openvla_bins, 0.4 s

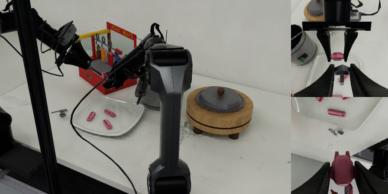R -122 -50 1120, -65 45 61, -18 69 -70, 32. L -188 -110 1072, 77 56 30, -21 67 -71, 21. Camera 711, 0 -87 -50

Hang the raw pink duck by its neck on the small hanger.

121 126 128 126 129 131 0 128 128 128 128 128 128 0
